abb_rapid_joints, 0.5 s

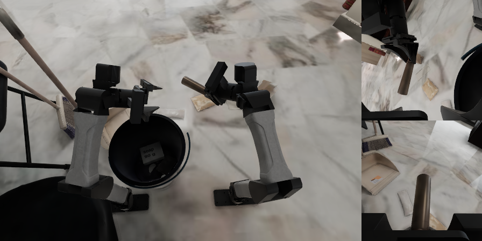R joints 7 81 97 -53 -34 -41, 350 -134 337, 59 64 -49, 80 -53 27, 27. L joints -14 89 120 -80 54 96, 302 62 395, 18 -88 -45, -67 23 -70, 66. Camera -95 -13 951, 47 0 -88, -5 -100 -2
T_ROB_R: MoveAbsJ [7.2,81.1,97.1,-52.7,-34.2,-40.8], vmax, fine, tool0;
T_ROB_R: g_MoveTo 27.2;
T_ROB_L: MoveAbsJ [-14.2,89.4,119.6,-79.8,53.7,95.6], vmax, fine, tool0;
T_ROB_L: g_MoveTo 66.3;

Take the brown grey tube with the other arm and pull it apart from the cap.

T_ROB_R: MoveAbsJ [8.8,77.9,95.5,-56.0,-44.3,-54.4], vmax, fine, tool0;
T_ROB_R: g_MoveTo 0.0;
T_ROB_L: MoveAbsJ [-24.4,87.4,107.4,-57.6,46.4,85.6], vmax, fine, tool0;
T_ROB_L: g_MoveTo 68.3;
